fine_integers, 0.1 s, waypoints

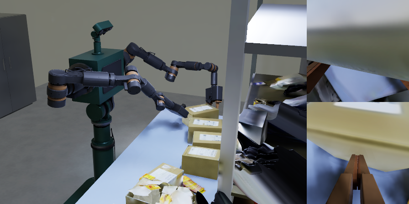R 447 264 73, 39 66 -65, 86 -51 0, 0. L 596 429 75, 12 -45 -88, -66 63 -41, 72. Camera 948 -1675 896, -32 88 -34, 94 34 0
44713,26411,7327,-21955,-12457,-10187,0,59579,42866,7502,11061,-27891,7374,7185

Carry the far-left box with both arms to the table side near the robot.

44713,26411,7327,-21948,-12392,-10387,0,59461,42610,7502,10670,-27780,7442,7184
